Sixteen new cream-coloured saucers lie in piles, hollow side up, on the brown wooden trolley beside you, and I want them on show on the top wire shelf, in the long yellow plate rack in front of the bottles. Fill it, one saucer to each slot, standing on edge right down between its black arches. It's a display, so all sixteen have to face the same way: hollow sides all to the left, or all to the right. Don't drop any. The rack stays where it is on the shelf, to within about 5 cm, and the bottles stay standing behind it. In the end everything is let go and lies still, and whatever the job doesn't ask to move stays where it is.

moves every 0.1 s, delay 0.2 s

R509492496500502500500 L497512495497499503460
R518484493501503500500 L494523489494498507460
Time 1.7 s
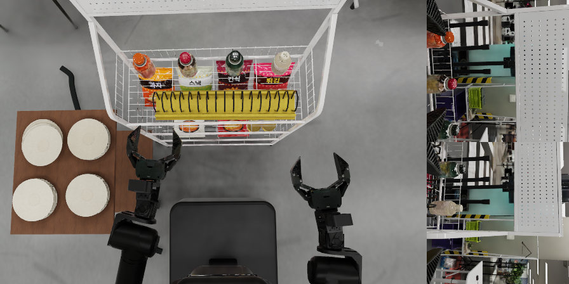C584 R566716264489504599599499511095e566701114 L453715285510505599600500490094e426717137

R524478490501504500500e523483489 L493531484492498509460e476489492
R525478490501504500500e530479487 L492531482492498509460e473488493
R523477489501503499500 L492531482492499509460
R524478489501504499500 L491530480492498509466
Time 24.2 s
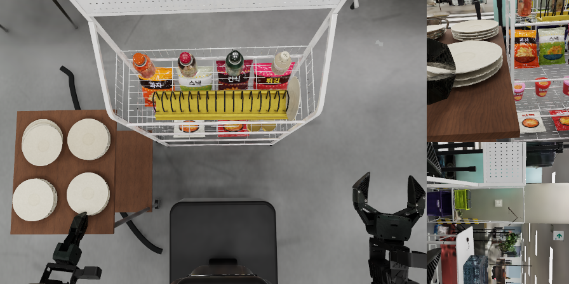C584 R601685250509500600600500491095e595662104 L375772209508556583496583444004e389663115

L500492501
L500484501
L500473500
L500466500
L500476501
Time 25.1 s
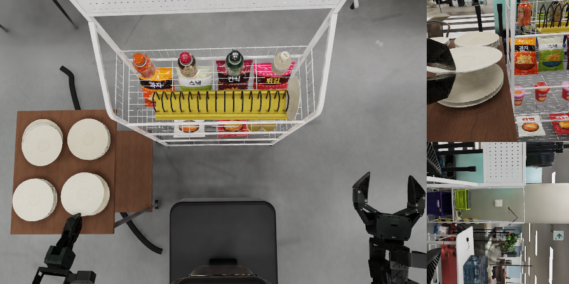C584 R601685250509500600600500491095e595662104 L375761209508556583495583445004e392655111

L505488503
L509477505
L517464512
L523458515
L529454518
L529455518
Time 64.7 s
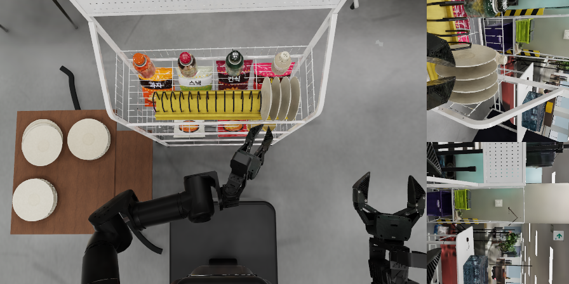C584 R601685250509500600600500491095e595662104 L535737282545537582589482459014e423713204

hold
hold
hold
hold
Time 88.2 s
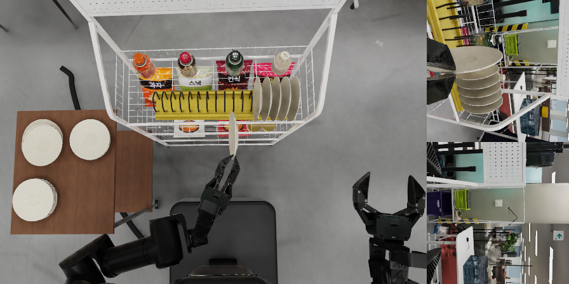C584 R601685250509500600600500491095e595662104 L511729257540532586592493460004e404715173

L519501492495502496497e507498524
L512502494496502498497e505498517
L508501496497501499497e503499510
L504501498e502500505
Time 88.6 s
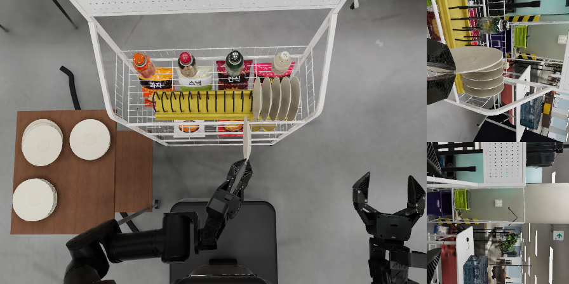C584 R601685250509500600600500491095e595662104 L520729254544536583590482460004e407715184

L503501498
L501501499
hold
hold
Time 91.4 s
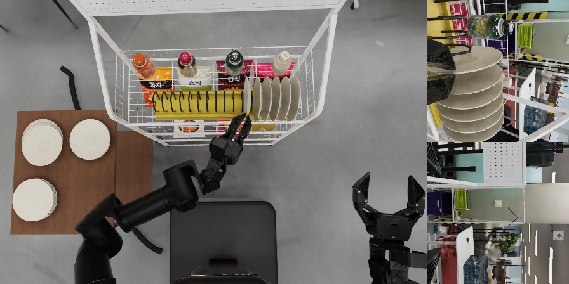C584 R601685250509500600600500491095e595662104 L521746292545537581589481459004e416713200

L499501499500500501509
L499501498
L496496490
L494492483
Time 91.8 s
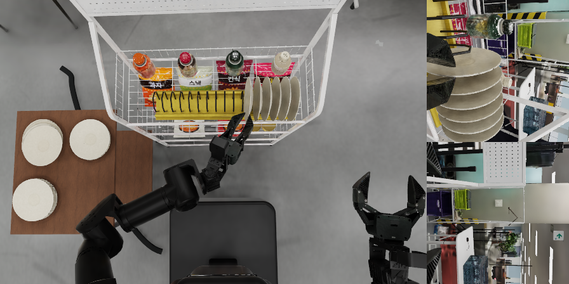C584 R601685250509500600600500491095e595662104 L521747293545537581589481459014e416713199

L496485472
L499480466
L502475464
L504474464
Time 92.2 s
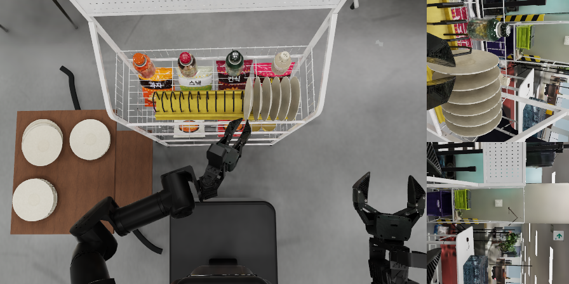C584 R601685250509500600600500491095e595662104 L519741286544537582590482459014e412712198

L503485477
L502496490
L499503498
L500503498
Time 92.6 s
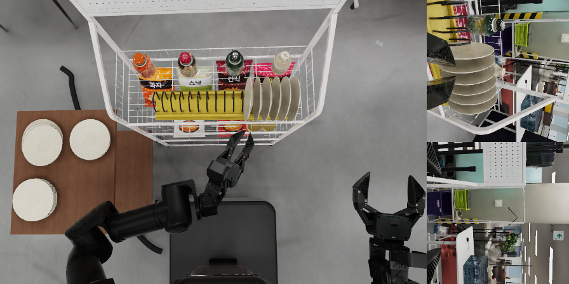C584 R601685250509500600600500491095e595662104 L520733276545536581589481459014e409712195

L500503498
L500503498
L500502499
hold
hold
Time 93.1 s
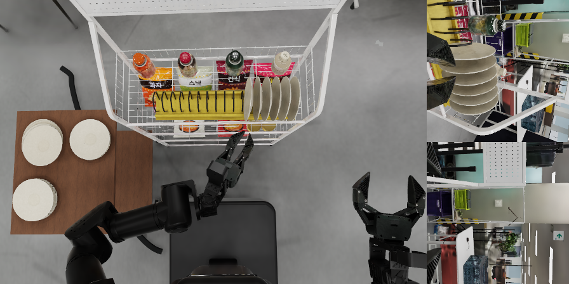C584 R601685250509500600600500491095e595662104 L520733276545537581589482459014e409712195

hold
L499501500e500501498
L497501501501500501500e499501495
L493501503504500502500e498502492
L489503504505500504500e497503487
L484507504505500506500e496504483
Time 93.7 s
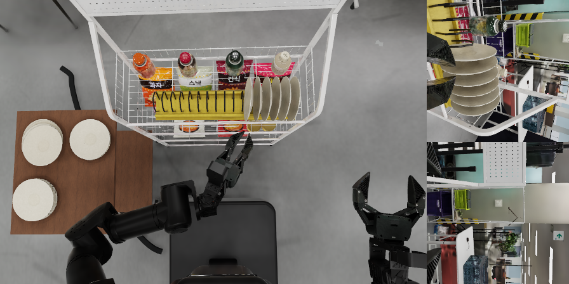C584 R601685250509500600600500491095e595662104 L519734276545536582589483459014e409712194

L479508505507499508500e495505479
L474512505507499510500e494504476
L469518504506499512500e493504473
L462521505506498515500e492503471
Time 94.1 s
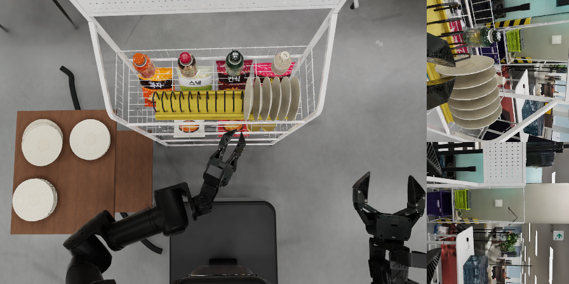C584 R601685250509500600600500491095e595662104 L512736277541533585591496458014e407714187

L455525503505498517500e492501469
L449528501504497519500e491500467
L441532499503496521500e491498466
L435533496501496523500e491496465
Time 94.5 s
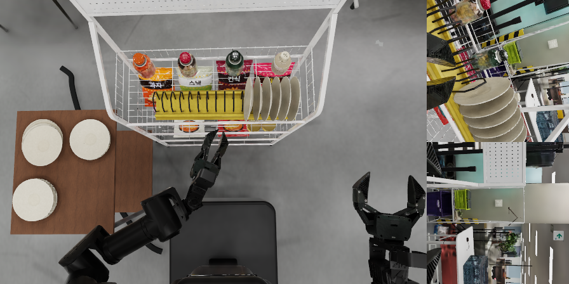C584 R601685250509500600600500491095e595662104 L496745279531534589589521460014e405715175

L428534493499496525500e491494465
L423531490498495525500e491492466
L418528486497494526500e491489467
L415523482496494526500e491488468
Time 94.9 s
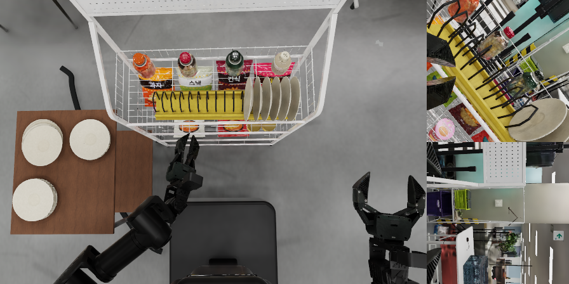C584 R601685250509500600600500491095e595662104 L469759277514541590579551465014e402713161

L415517479495493525500e491486470
L415511477495493525500e491486473
L420504477495493523500e492485475
L425499476495493521500e493485477
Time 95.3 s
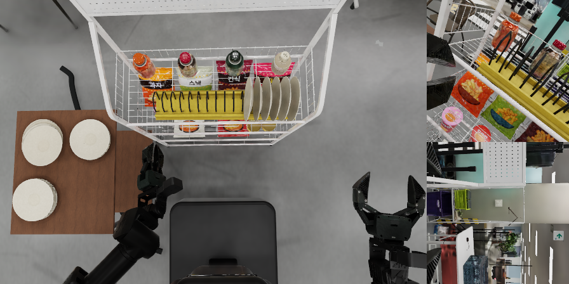C584 R601685250509500600600500491095e595662104 L434767269489547588558575467014e398708148

L432493477496494520500e493485480
L440490478497494518500e494486483
L450488481497495514500e495488486
L461489484497496511500e496490489
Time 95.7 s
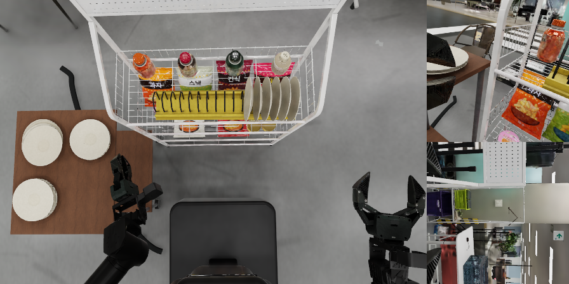C584 R601685250509500600600500491095e595662104 L404766259466546582536587466014e396703140

L471490489499497509500e497493493
L484494494499498505500e498496497
L493497498e499498499
L498498500
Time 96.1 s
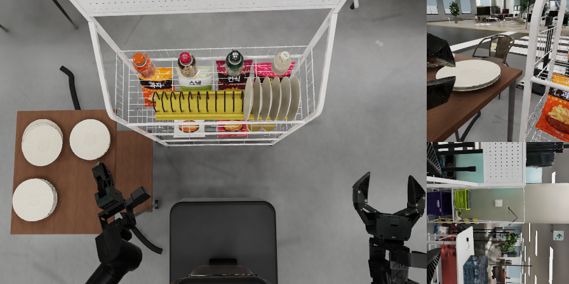C584 R601685250509500600600500491095e595662104 L390762253456543579525590465014e395699135

hold
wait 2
L497505501497503499500
L494511501494505498500
L490515502491506497500
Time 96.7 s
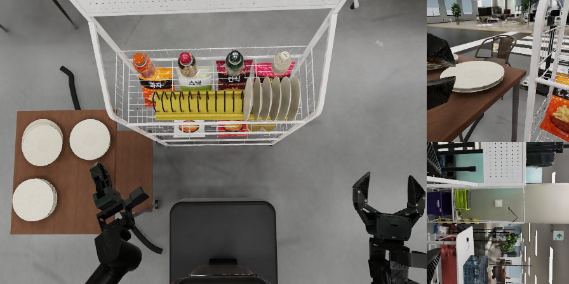C584 R601685250509500600600500491095e595662104 L389762253456543578524590464014e394698136

L489517502490507496500
L488515506491507497500
L489515508490506497500
L490511512494504499500
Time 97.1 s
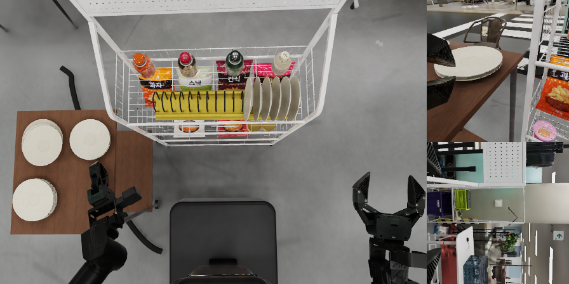C584 R601685250509500600600500491095e595662104 L387768254466555576525583451014e387692138

L491506517
L494505515
L495503513
L496501510
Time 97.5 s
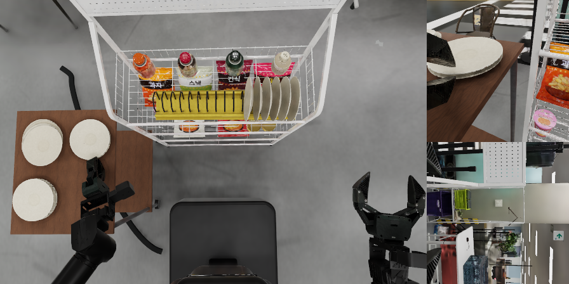C584 R601685250509500600600500491095e595662104 L383773258470561573524579444014e383690142

L497500507
L499500504500500500486
L500500502501500500486
L500500501501500500491
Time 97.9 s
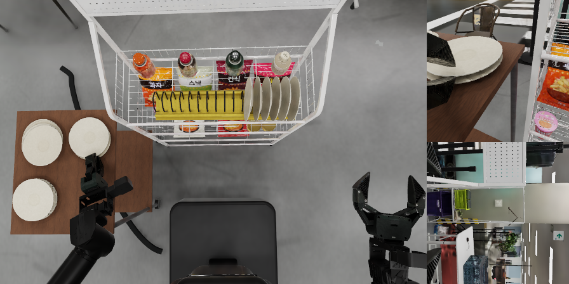C584 R601685250509500600600500491095e595662104 L382773261470561573524579444012e383692145

hold
hold
hold
L500491501
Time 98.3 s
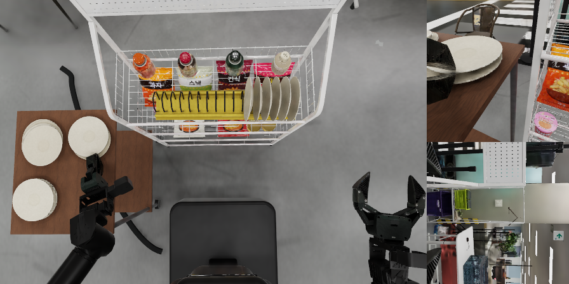C584 R601685250509500600600500491095e595662104 L382773262470561574524579444004e383691145

L500483501
L500471502
L500465501
L501476502
L501491501
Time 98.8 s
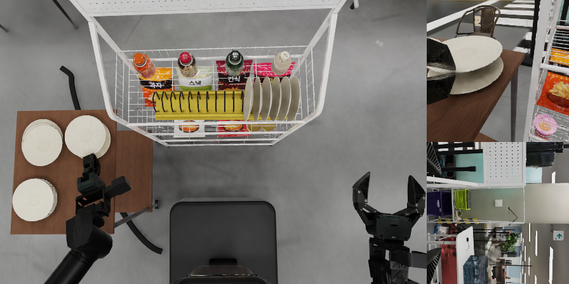C584 R601685250509500600600500491095e595662104 L381766261470561573524579444004e381689144

hold
hold
hold
hold
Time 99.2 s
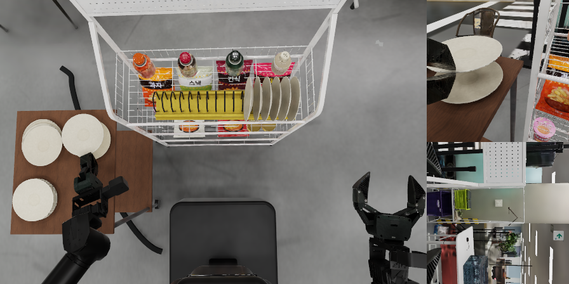C584 R601685250509500600600500491095e595662104 L382762262470561574524579444004e380686143

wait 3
L502503496
L504507492
L505513488
L506517487
L504522489501500500497
L503524493
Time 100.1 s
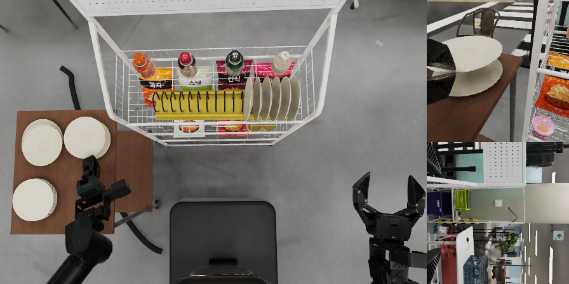C584 R601685250509500600600500491095e595662104 L383765259470560574524580445004e381687142

L500518497
L500509500
L500503502501500500514
L501501501501500500512
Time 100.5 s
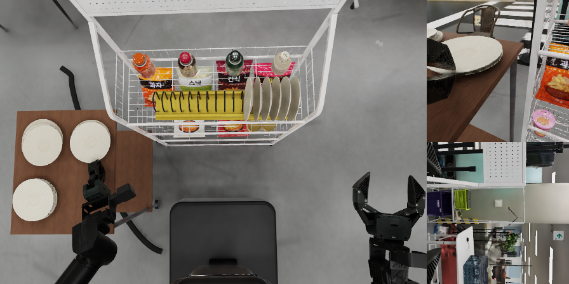C584 R601685250509500600600500491095e595662104 L384773256470560574524580445004e384690140

L500501501500500500510
L500502500
L500502499
L500502498
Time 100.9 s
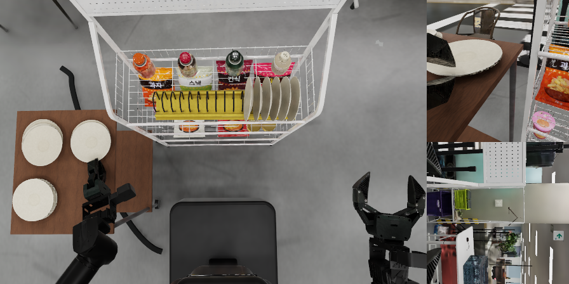C584 R601685250509500600600500491095e595662104 L384772257470559575524581446014e384691140

L501502499
L501502497
L501501496
L504500490
L506499486
L507493482
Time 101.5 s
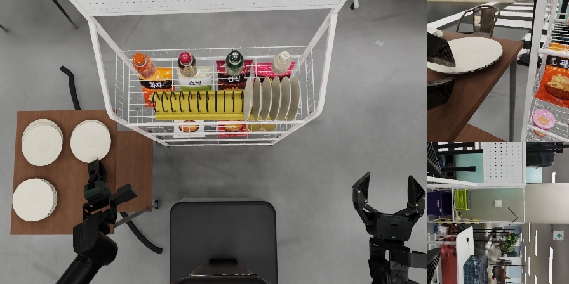C584 R601685250509500600600500491095e595662104 L384773255470560575524580445015e384690140

L507484482
L507470485
L506460487
L504472494
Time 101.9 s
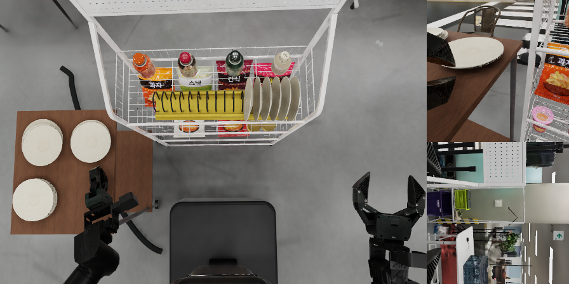C584 R601685250509500600600500491095e595662104 L387769248470560574525580445015e384686135

L503490498
hold
hold
hold
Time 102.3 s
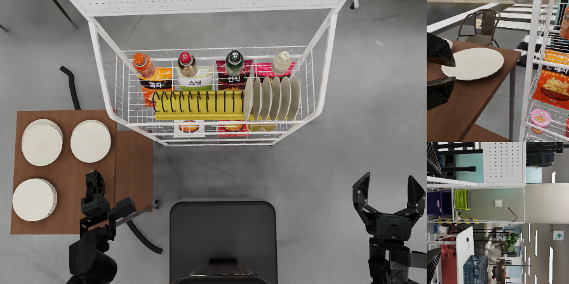C584 R601685250509500600600500491095e595662104 L388761246470560575524580446015e383682132

L498509505504500502500
L496519510508500504500
L493529514509499505500
L492530518510499505500
L493522517506500503500
L494514514
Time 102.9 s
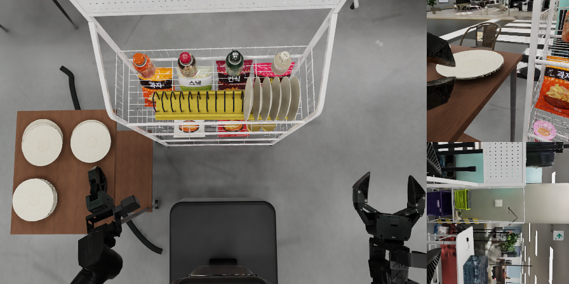C584 R601685250509500600600500491095e595662104 L386768251467549581520587455015e387689134

L494504517
L494503517
L495500513
L497499509
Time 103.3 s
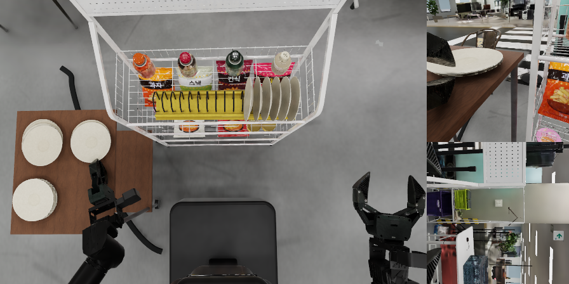C584 R601685250509500600600500491095e595662104 L384773257466546582518589458015e389695138

L499499505500500499485
L500499503500500500485
L499499501500500500491
hold
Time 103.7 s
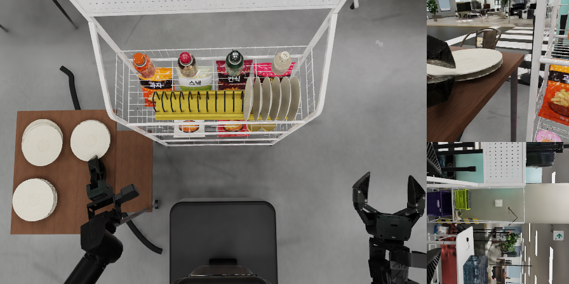C584 R601685250509500600600500491095e595662104 L382773260466546582518589458007e388696140

L500499502
hold
L504490495
L508481488
L515471477
L519465469
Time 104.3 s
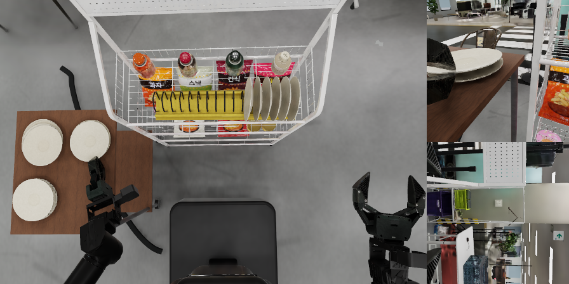C584 R601685250509500600600500491095e595662104 L383771258466546582519589457004e388694138

L523465465
L523465465
L523465465
L522466464
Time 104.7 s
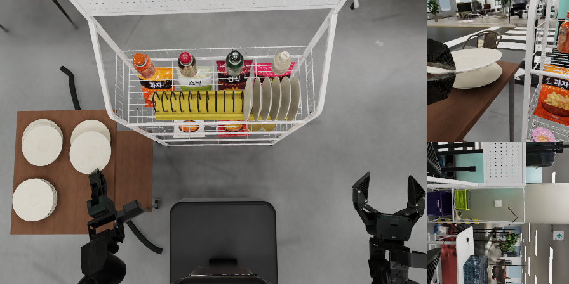C584 R601685250509500600600500491095e595662104 L391758246466546582518589457004e387685129

L513480478
L505494492
hold
hold
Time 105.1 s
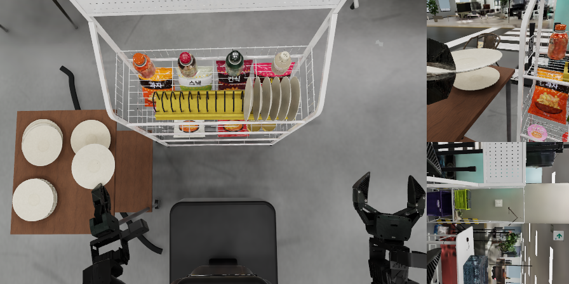C584 R601685250509500600600500491095e595662104 L398748235466546582518589457004e387676122

hold
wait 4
L502501501e501502501
L510504503501500496497e502506502
L520509507502500491497e503511503
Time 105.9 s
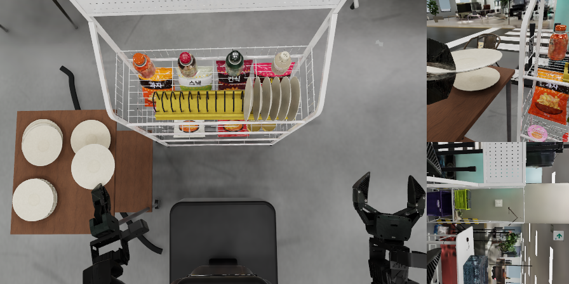C584 R601685250509500600600500491095e595662104 L398748235466546582518589458004e387677122

L531512510503501488497e504516506
L542512514504501484497e505521509
L552512517505501480497e507525511
L560508521506501478497e508529515
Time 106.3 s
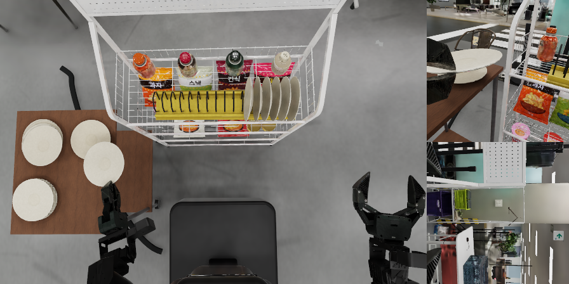C584 R601685250509500600600500491095e595662104 L408752238473548584530587461004e389681124

L568503523506501476497e509531519
L575496524506502473497e510531522
L579490524506502471497e510531526
L579483523506502471497e511530530
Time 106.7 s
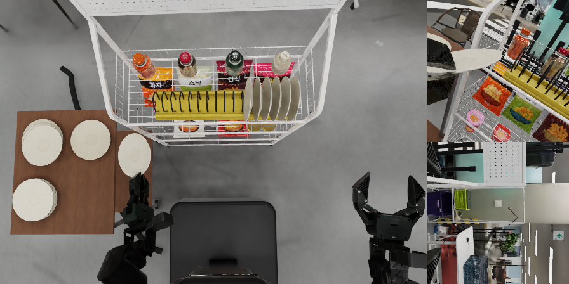C584 R601685250509500600600500491095e595662104 L433755246489547588558575467004e392693131

L579477521505502471497e511529534
L577473517504502472497e512527538
L574470513502503473497e512524540
L569470509500503475497e511520541
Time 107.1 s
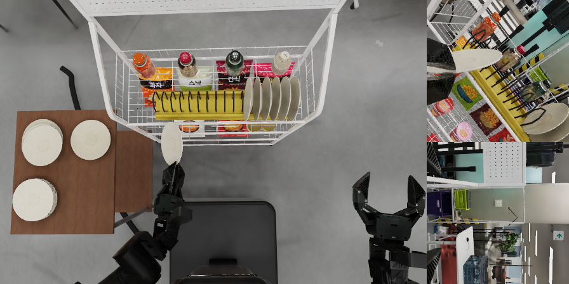C584 R601685250509500600600500491095e595662104 L465748254509540591583547470004e396704143

L562471505498503477497e511517542
L556474501497504480497e510512541
L548478498496504483497e509509539
L541482495495503486497e508506537
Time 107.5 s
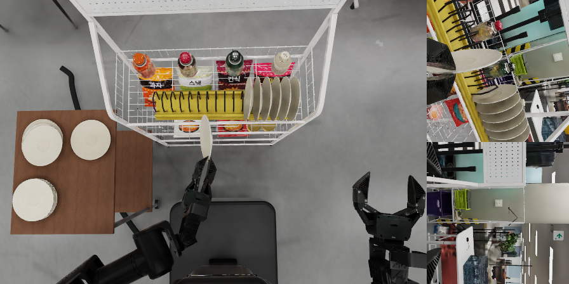C584 R601685250509500600600500491095e595662104 L492737257526536590593515467004e400712159

L535486494495503489497e508504534
L529490494495504492497e506501529
L521493495496503494497e505500523
L515495496497502496497e504499517
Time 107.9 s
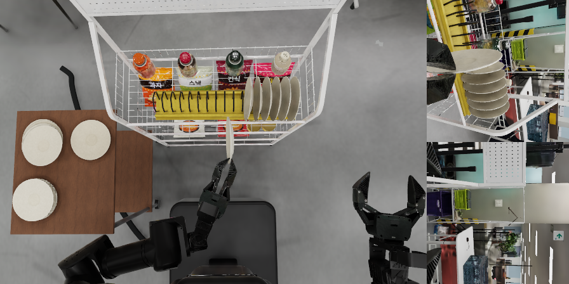C584 R601685250509500600600500491095e595662104 L508731254536537586593495463004e403715172

L509498497498501498497e502500511
L504498500e501500505
L502499501
hold
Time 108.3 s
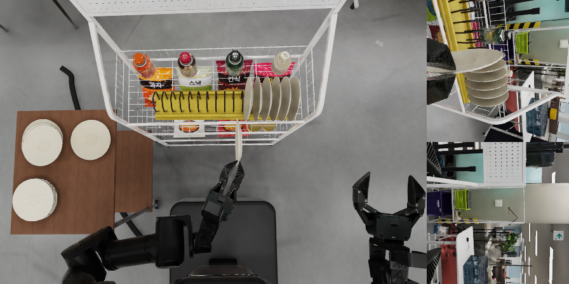C584 R601685250509500600600500491095e595662104 L513729253539538584592489462004e405715179

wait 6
L501501510500501499497
L501502520
L499504532
L500505536
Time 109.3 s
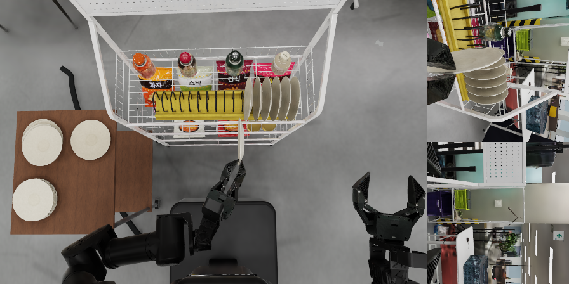C584 R601685250509500600600500491095e595662104 L514730255541538583591488461004e405714180

L499504529
L499505528
L501509531
L498507528
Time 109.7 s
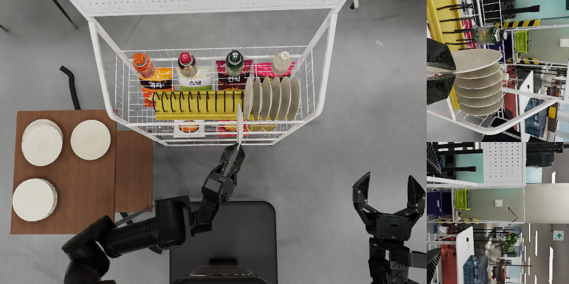C584 R601685250509500600600500491095e595662104 L514731267541538583591488461004e407714185

L498509528
L501513531
L499511527
L498515524
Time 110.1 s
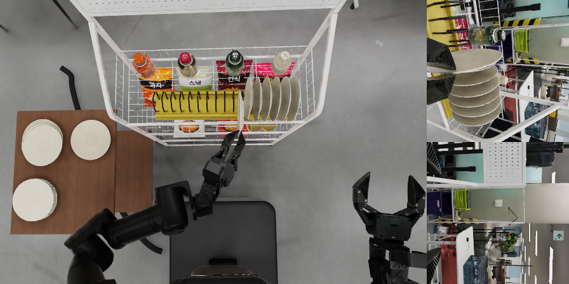C584 R601685250509500600600500491095e595662104 L514735279541538583591487460004e409714190

L500520526
L498518523
L498515516
L499514512
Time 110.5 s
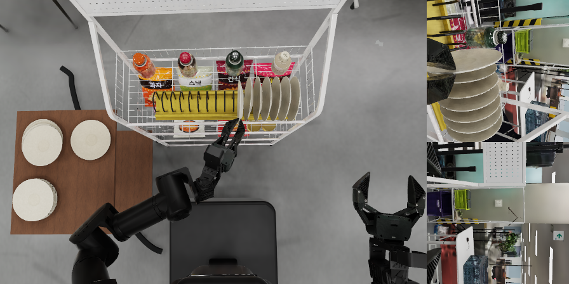C584 R601685250509500600600500491095e595662104 L514742289541538583591487461004e412714193

L499513508
L499510504
L500505501500500500514
L500502500500500500512
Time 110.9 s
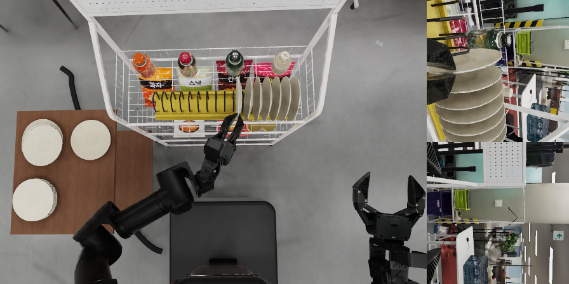C584 R601685250509500600600500491095e595662104 L514747293541538583591488461004e414715194

L500501498500500500509
L499502497
L496497489
L494493482
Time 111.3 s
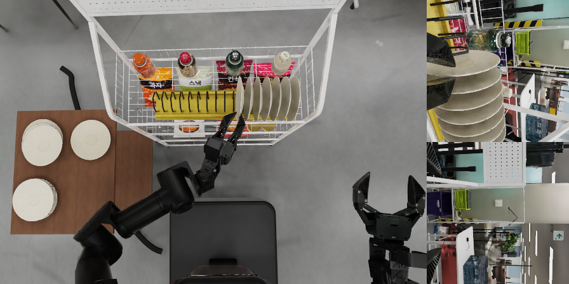C584 R601685250509500600600500491095e595662104 L514746293541537583591487461014e414715194

L497485472
L498479466
L502475464
L503474465
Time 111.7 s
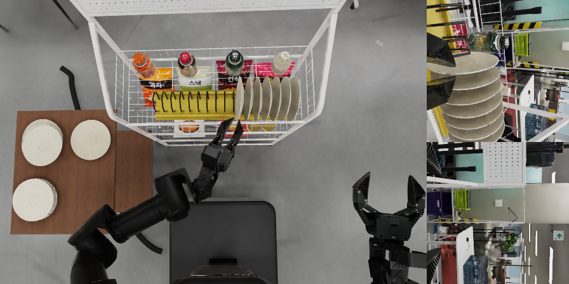C584 R601685250509500600600500491095e595662104 L512741286540537584592488462014e411714191

L503485477
L502496490
L499503497
L500503498
